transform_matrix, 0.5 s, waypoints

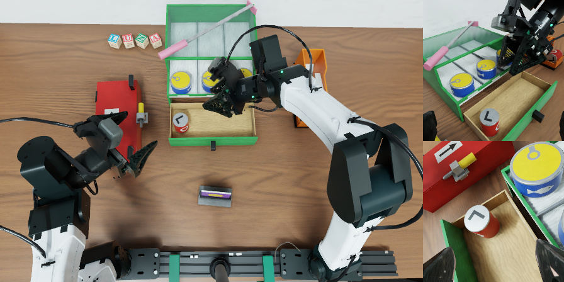R 406 25 144, 8 80 -59, 90 -32 -31, 61. L 280 183 236, 70 -68 -21, -70 -72 0, 94. Camera 72 39 785, 32 -2 -95, 0 -100 3
right matrix: 0.433 0.898 0.080 0.406 0.508 -0.316 0.801 0.025 0.744 -0.306 -0.593 0.144; gripper: 0.061
left matrix: 0.147 -0.695 0.704 0.280 -0.149 -0.719 -0.679 0.183 0.978 -0.005 -0.209 0.236; gripper: 0.094

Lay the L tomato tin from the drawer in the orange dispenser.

right matrix: -0.170 0.984 -0.053 0.386 0.529 0.137 0.838 0.113 0.831 0.114 -0.544 0.108
left matrix: 0.147 -0.695 0.704 0.280 -0.148 -0.719 -0.679 0.183 0.978 -0.005 -0.209 0.236
